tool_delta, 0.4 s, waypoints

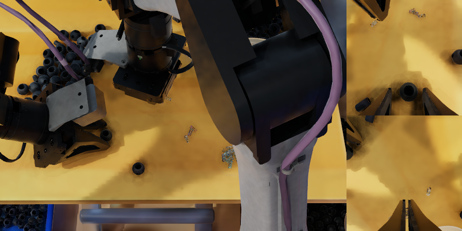R -30 707 442, 1 100 -1, 37 1 93, 2. L -108 743 398, 78 61 14, 19 -1 -98, 31. Camera 755, 0 87 50, 100 0 0

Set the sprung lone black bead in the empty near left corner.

R501496473501528512498 L497501500500498499474
